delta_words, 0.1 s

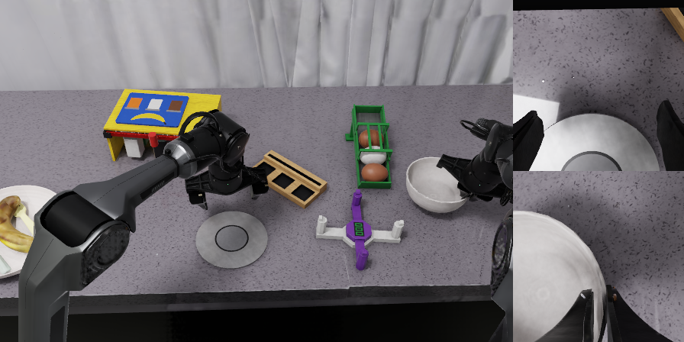R 405 658 634, 11 90 43, 84 15 -52, 9. L -52 678 637, -2 95 31, 99 -4 17, 91. Camera 726, 0 69 72, 100 0 0

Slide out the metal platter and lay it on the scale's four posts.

R right 0 close 9 L left 5 down 11 away 3 ccw 1 tipleft 2 open 1
